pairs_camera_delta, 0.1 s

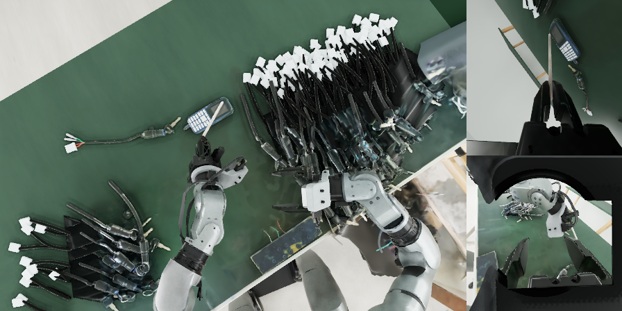R 87 71 786, -95 7 30, -10 -99 -7, 59. L -71 -32 866, -15 -75 65, -38 65 66, 5. Camera 992, 0 -15 -99

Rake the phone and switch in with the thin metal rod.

R: position x=+0 y=+0 z=+0 grip=+1 | L: position x=-13 y=-16 z=+0 rotation rx=+4.0 ry=-7.8 rz=-4.0 grip=-5
